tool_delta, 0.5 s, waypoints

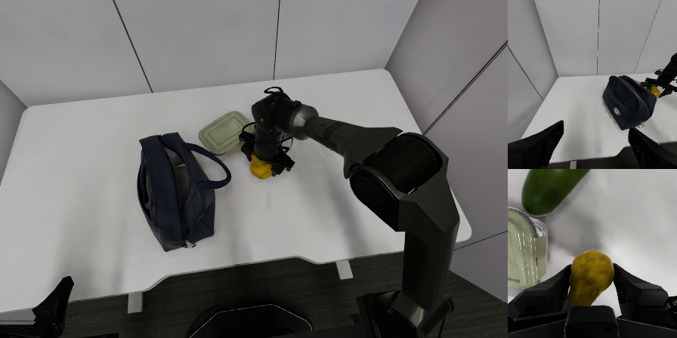R 26 630 355, -5 100 3, 81 6 -58, 64. L -327 436 49, -1 51 86, 100 3 0, 100. Camera 688, 0 88 48, 100 0 0

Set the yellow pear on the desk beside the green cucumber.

R588561502501496452496 L500500500
